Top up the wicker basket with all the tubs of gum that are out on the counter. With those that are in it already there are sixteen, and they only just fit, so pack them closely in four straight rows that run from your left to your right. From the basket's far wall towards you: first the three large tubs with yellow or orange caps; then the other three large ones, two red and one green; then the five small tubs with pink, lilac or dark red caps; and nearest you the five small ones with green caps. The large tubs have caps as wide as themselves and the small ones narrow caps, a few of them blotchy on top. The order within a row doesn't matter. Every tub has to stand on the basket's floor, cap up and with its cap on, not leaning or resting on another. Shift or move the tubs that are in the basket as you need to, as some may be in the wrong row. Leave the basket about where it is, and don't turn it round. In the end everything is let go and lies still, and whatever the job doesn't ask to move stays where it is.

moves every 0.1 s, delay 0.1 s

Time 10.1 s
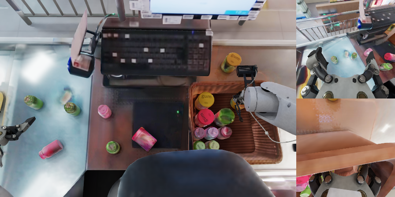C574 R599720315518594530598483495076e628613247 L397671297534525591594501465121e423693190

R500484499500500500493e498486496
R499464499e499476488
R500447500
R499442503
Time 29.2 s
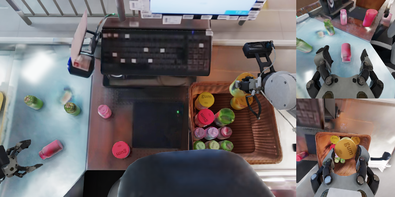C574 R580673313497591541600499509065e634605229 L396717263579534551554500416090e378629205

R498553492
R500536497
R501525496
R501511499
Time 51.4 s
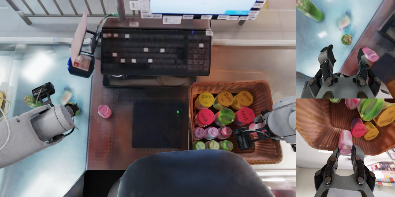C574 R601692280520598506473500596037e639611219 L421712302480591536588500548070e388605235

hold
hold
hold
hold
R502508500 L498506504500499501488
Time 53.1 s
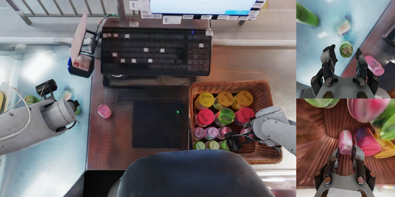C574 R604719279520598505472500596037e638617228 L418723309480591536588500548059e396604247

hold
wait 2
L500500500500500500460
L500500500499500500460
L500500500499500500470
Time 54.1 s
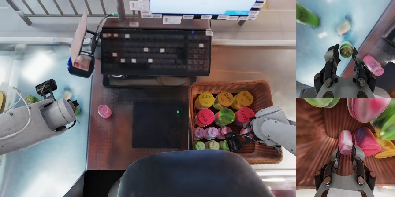C574 R604719280520598505472500596037e638617228 L418723309480591536588500548037e396603247

L500483497
L503468488500505498490
L505458478499510497490
L510461472499513496490
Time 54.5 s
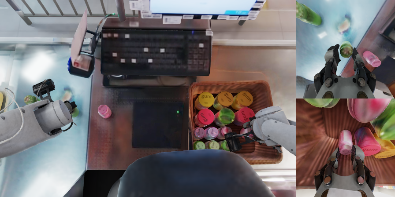C574 R604719280520598505472500596037e638617228 L419714305483592535590500543037e396597241

L514468471500514496490
L532480474500519498490
L549486480500523499490
L564495486499525501490
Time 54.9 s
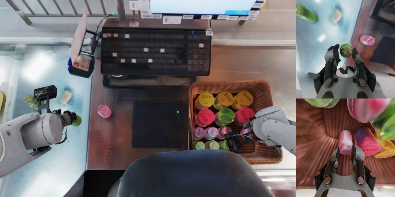C574 R604719280520598505472500596037e638617228 L428703294496593537598496520037e395588229

L569500493500526502490
L573506495500526502490
L573507495500526502490e528507546
L574509495500526501490e531511546
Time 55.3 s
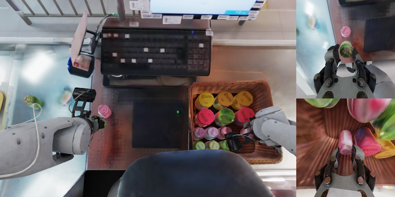C574 R604719280520598505472500596037e638617228 L456703291506593537599499485037e405585242

L574510497500525500490
L573513498501524500490
L572515498502524500490
L565522498502522499490e539526536
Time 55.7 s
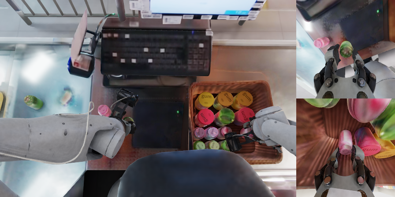C574 R604719280520598505472500596037e638617228 L485707290518592534588500452037e421589258

L557527499502519498490e534532532
L536530497500511499490
L520528498500506500490
L507521499
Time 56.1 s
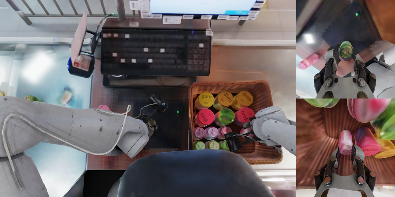C574 R604719280520598505472500596037e638617228 L504717289527591531575501434037e434599269

L502514499
L500507500
L500503500
hold
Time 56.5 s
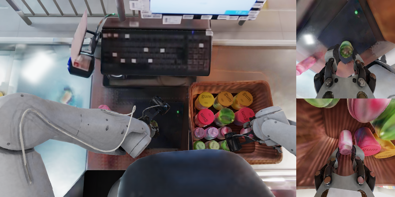C574 R604719280520598505472500596037e638617228 L505722289527591531574501433037e437603271

hold
hold
R500501499500501500514 L500500500500500500520
L500500500500500500520
L500500500500500500516
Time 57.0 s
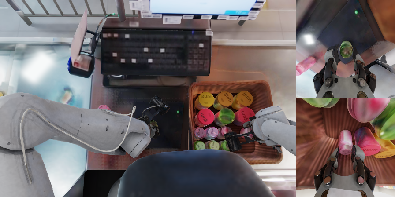C574 R604719280520598506472500596043e638617228 L505722289527591531574501433046e437603271

R500501499500500500492e494486507
R500492499500500500491e493480505 L499491501
R502482500500499498494 L497482501
R496462502 L482468506500494499500
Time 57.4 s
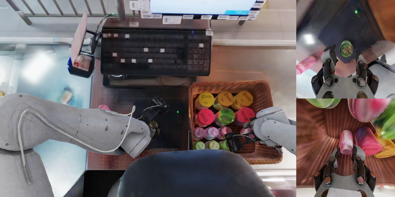C574 R603718279520598505473501596041e636612229 L505720289527591530574501433055e435601270

R492446503501500501500 L466460509500488499500
R480438509502501502500 L447464514500483499500
R470438510502502502500e470444498 L436471515499480499500e440489461
R455449513502502502500e461445512 L428482513498477499500e438501458
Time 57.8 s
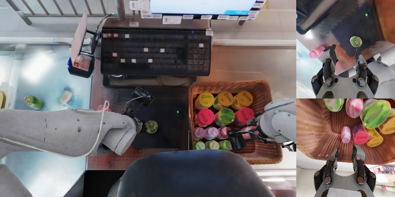C574 R597698279517599503475502597041e632600226 L489707293522592534585500447055e421592260

R445461514502504503500 L428487511500477498500
R436480512501504504500 L426495505500477499500
R432491512500504505500 L425499503500477499500
R430498510499503505500 L425503501501477499500e457521449
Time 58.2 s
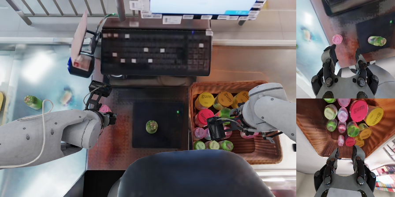C574 R573685284510599503483498599041e616583234 L459703297511592539597498477055e399594243

R429500511500504505500 L425504501501477499500e461527447
R428503510500504505500e458500537 L428505501500477498500
R429505509499504506500e460507536 L426504505501477499500
R428508508499504507500 L426505508501478500500
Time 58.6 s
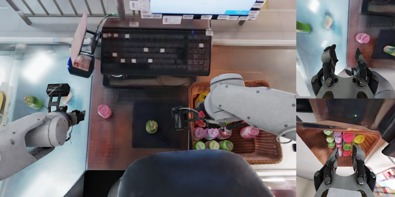C574 R545685289501600503492497600041e598579249 L428705298499591541600498508055e385602224

R428509509499504506500 L427507511501478500500
R428512508499504506500 L428508516501478501500e494516491
R427514509500505507500 L429510519500478501500e496514503
R428517507499505507500e457527527 L439511518499482501500
